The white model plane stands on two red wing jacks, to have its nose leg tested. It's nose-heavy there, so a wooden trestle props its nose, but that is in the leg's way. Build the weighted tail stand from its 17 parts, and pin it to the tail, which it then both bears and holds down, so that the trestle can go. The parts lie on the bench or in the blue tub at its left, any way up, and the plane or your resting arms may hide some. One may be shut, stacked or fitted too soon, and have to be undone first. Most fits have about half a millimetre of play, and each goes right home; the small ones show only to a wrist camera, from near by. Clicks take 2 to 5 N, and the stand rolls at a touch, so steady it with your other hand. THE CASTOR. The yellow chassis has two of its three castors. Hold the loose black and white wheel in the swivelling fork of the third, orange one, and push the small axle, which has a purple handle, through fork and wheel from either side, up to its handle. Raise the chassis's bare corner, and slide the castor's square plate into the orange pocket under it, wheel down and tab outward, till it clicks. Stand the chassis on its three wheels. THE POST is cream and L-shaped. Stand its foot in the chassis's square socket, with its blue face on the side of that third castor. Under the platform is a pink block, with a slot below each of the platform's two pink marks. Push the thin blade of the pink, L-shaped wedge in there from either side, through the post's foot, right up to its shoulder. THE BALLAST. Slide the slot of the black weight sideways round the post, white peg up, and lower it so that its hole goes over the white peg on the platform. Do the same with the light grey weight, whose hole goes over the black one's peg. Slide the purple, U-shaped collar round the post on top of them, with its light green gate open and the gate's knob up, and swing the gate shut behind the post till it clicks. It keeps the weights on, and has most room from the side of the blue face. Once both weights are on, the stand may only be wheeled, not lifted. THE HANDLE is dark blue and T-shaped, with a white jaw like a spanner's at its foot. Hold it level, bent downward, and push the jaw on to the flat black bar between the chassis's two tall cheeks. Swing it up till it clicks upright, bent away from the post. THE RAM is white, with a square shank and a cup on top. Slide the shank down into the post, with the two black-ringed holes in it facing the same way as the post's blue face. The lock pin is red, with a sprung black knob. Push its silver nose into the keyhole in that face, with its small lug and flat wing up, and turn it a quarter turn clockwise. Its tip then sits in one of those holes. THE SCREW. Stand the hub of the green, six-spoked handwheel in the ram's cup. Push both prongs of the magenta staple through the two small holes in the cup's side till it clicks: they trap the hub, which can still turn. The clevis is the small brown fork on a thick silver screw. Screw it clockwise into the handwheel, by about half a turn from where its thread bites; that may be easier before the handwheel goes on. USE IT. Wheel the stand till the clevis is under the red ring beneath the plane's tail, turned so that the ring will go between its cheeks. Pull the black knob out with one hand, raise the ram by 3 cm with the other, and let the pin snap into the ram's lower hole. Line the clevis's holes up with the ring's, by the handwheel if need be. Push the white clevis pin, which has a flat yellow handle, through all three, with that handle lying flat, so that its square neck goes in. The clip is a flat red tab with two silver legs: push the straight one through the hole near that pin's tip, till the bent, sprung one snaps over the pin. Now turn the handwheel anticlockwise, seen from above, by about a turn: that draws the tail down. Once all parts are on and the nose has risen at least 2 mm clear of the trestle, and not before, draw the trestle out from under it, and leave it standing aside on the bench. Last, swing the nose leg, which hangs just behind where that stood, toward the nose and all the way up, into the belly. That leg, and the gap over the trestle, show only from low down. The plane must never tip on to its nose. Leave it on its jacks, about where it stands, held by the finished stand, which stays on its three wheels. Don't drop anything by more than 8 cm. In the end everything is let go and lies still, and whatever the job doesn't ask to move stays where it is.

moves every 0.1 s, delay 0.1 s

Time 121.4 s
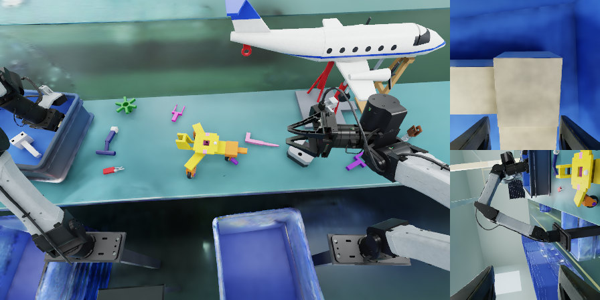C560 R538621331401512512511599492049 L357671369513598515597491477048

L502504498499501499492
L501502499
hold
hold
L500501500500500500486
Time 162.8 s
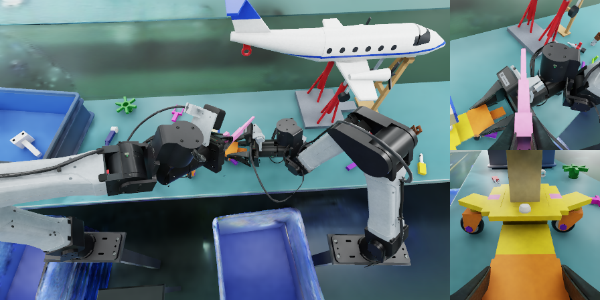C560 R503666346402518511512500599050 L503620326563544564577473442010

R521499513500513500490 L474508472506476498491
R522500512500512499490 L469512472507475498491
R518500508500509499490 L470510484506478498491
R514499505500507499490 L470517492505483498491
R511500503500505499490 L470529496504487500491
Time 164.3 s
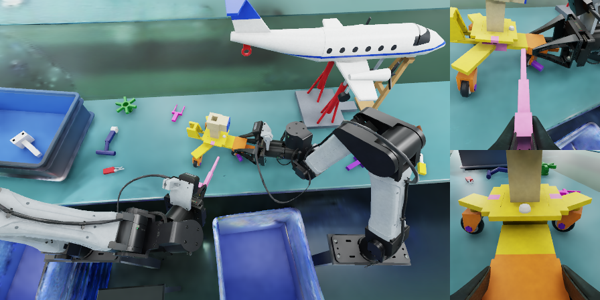C560 R509666350405519526526500596050 L486650308540539583592482464010

L485523519510492511491
L484516516509493510491
L484512514507494509491
L484509515506494508491
L485509515505495507491
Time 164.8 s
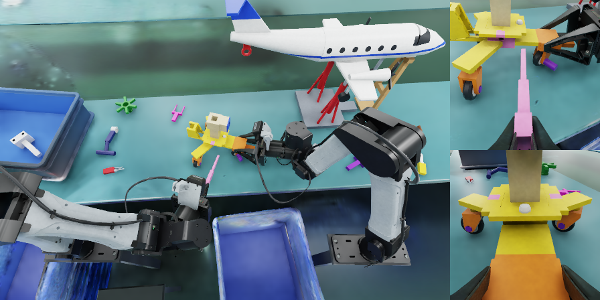C560 R509666350405519526526500596050 L486657313534536587594490467010

L485509514505495507491
L485509512504495508491
L485510512504495508491
L486509512504495507491
L487506509504496505491
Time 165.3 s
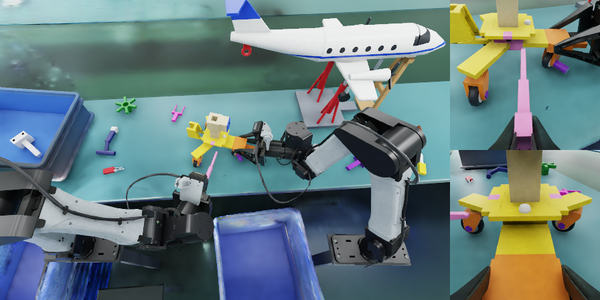C560 R509666350405519526526500596050 L485659316530536588595495469010

L488504507504496504491
L487503505503497504491
L486504505503496505491
L486504505503496504491
L487504505503496504491
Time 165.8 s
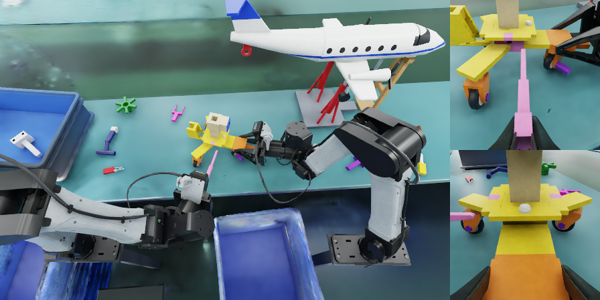C560 R509666350405519526526500596050 L486659317530535589595496470010

L488504504502497504491
L491503502501498503491
L495502501
L498501500
hold
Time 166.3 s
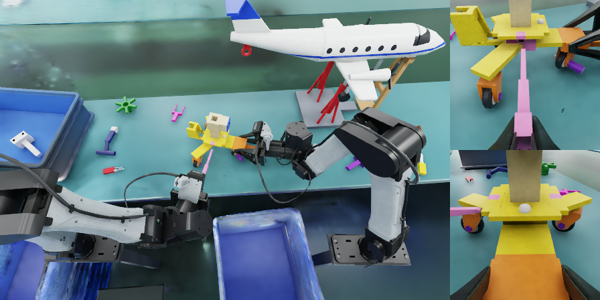C560 R509666350405519526526500596050 L483660319526534590596500472010

hold
hold
hold
L501499503500500498491
L502499506
L503499508
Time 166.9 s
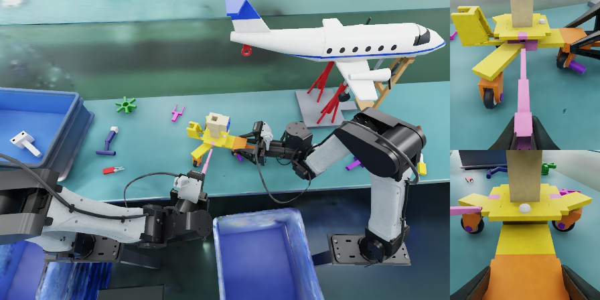C560 R509666350405519526526500596050 L482660319526534591596500473010

L504500508
L505502507
L506503506
L506503505499503501491
L506503504499503501491
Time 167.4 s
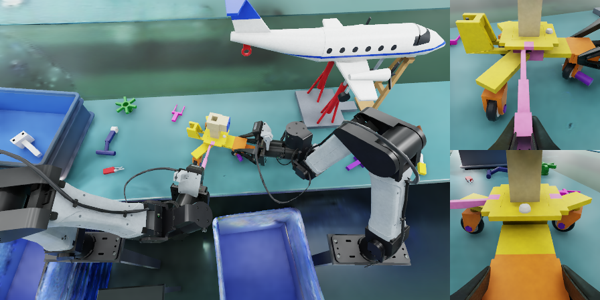C560 R509666350405519526526500596050 L482659323524532592597498475010

L506503503499503501491
L505503502498502501491
L505503500498503501491
L506502499498503500491
L506502499498503500491
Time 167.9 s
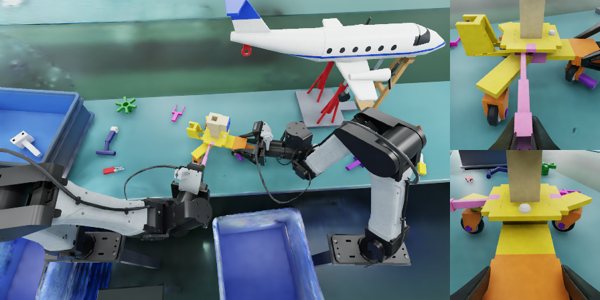C560 R509666350405519526526500596050 L482659325523532592597499475010

L506502499499503500491
L506501499
L505501499
L504501499
L503500499
